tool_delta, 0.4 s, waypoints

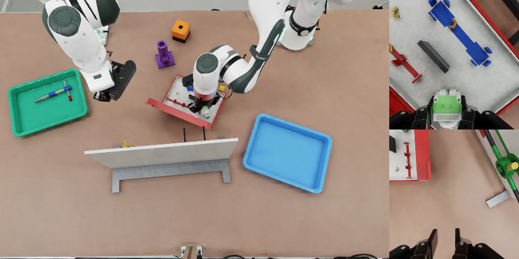R -289 771 405, 0 100 0, -40 0 -92, 30. L 26 1002 445, 0 100 0, 91 0 40, 39. Camera 1043, -1 94 33, 100 1 0

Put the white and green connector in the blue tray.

R500500500500500500501 L500499499500500500461
